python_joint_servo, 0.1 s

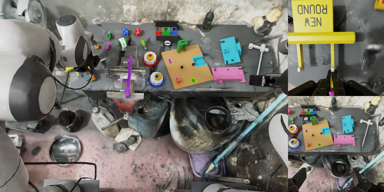R joints -3 -64 -6 -162 -3 127 -8, 352 -357 402, 50 -2 -87, 1 -100 2, 88. L joints -11 29 7 -120 -8 148 -31, 581 267 34, 0 -1 -100, 53 -85 1, 6. Camera 72 -2 922, 39 0 -92, 2 -100 1
right.servo_j([-0.060, -1.120, -0.109, -2.821, -0.058, 2.216, -0.140])
right.gripper.move(0.088)
left.servo_j([-0.193, 0.504, 0.126, -2.092, -0.138, 2.583, -0.533])
left.gripper.move(0.006)

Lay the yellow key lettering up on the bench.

left.servo_j([-0.239, 0.519, 0.171, -2.076, -0.151, 2.577, -0.704])
left.gripper.move(0.000)
